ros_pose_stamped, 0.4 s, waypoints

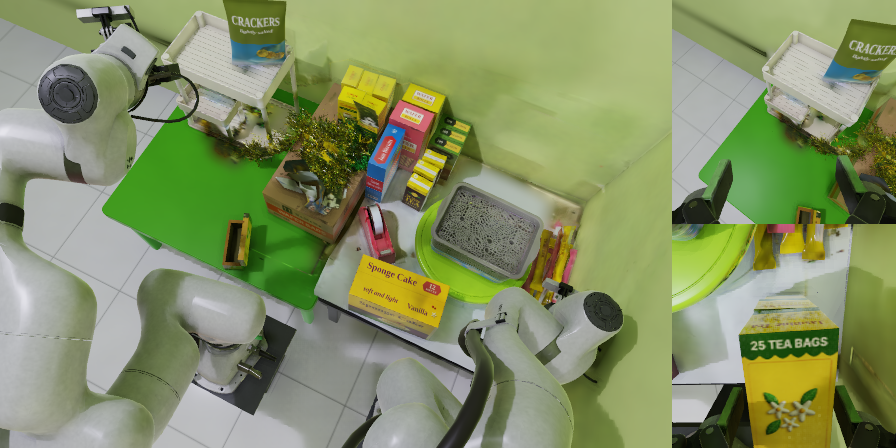R 266 -412 148, 1 0 -100, 1 -100 0, 80. L 317 509 543, 58 40 -71, 57 -82 1, 91. Camera -68 -78 1239, 35 17 -92, 43 -90 0
right_pose: {position: {x: 0.2661, y: -0.4117, z: 0.1478}, orientation: {x: 1.000, y: 0.007, z: 0.004, w: 0.002}}
right_gripper: {position: 0.0805}
left_pose: {position: {x: 0.3169, y: 0.5092, z: 0.5433}, orientation: {x: -0.880, y: -0.279, z: -0.366, w: 0.112}}
left_gripper: {position: 0.0908}

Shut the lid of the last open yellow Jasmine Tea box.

right_pose: {position: {x: 0.2659, y: -0.4050, z: 0.2046}, orientation: {x: 1.000, y: 0.009, z: 0.000, w: -0.001}}
right_gripper: {position: 0.0801}
left_pose: {position: {x: 0.3169, y: 0.5091, z: 0.5433}, orientation: {x: -0.880, y: -0.279, z: -0.367, w: 0.112}}
left_gripper: {position: 0.0907}
